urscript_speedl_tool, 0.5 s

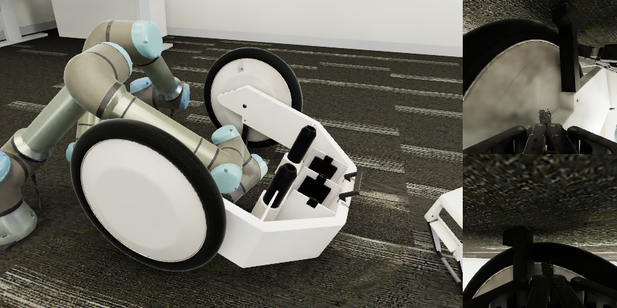R -138 640 695, -69 33 -65, 70 4 -72, 0. L -242 522 731, 43 18 -88, 90 2 44, 0. Camera 707, 0 49 87, 100 0 0

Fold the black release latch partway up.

speedl(in_tool([0.001, -0.005, 0.003, 0.00, 0.00, 0.00]), a=5) # right
rq_move(254) # right
speedl(in_tool([-0.013, 0.004, -0.003, 0.00, 0.00, 0.00]), a=5) # left
rq_move(255) # left
